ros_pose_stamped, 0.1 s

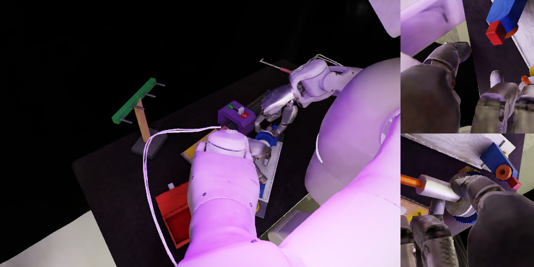R 312 36 131, -21 25 -94, -93 -34 12, 15, tips -53 -84 193, -47 -102 193, -28 -77 100, -9 -79 93, 10 -87 83. L 219 173 154, -27 -22 -94, 63 -77 0, 37, tips -52 73 198, -51 120 198, -23 75 103, -3 77 97, 16 85 87. Camera 59 525 703, 52 -42 -75, -63 -78 -1
right_pose: {position: {x: 0.3119, y: 0.0355, z: 0.1313}, orientation: {x: -0.802, y: 0.573, z: 0.163, w: 0.041}}
right_gripper: {position: 0.0148}
right_thumb: {thumb_x: -0.0527, thumb_y: -0.0836, thumb_z: 0.1932}
right_index: {index_x: -0.0473, index_y: -0.1023, index_z: 0.1928}
right_middle: {middle_x: -0.0277, middle_y: -0.0766, middle_z: 0.0997}
right_ring: {ring_x: -0.0089, ring_y: -0.0793, ring_z: 0.0933}
right_little: {little_x: 0.0096, little_y: -0.0867, little_z: 0.0829}
left_pose: {position: {x: 0.2190, y: 0.1731, z: 0.1540}, orientation: {x: 0.927, y: 0.331, z: -0.166, w: 0.059}}
left_gripper: {position: 0.0372}
left_thumb: {thumb_x: -0.0517, thumb_y: 0.0733, thumb_z: 0.1976}
left_index: {index_x: -0.0508, index_y: 0.1205, index_z: 0.1985}
left_middle: {middle_x: -0.0226, middle_y: 0.0753, middle_z: 0.1028}
left_ring: {ring_x: -0.0029, ring_y: 0.0773, ring_z: 0.0971}
left_little: {little_x: 0.0157, little_y: 0.0847, little_z: 0.0873}

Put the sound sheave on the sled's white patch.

right_pose: {position: {x: 0.3335, y: 0.0051, z: 0.1444}, orientation: {x: -0.782, y: 0.593, z: 0.178, w: 0.064}}
right_gripper: {position: 0.0000}
right_index: {index_x: -0.0473, index_y: -0.1024, index_z: 0.1929}
right_little: {little_x: 0.0095, little_y: -0.0869, little_z: 0.0828}
left_pose: {position: {x: 0.2191, y: 0.1731, z: 0.1538}, orientation: {x: 0.927, y: 0.330, z: -0.166, w: 0.059}}
left_gripper: {position: 0.0378}
left_little: {little_x: 0.0156, little_y: 0.0848, little_z: 0.0872}
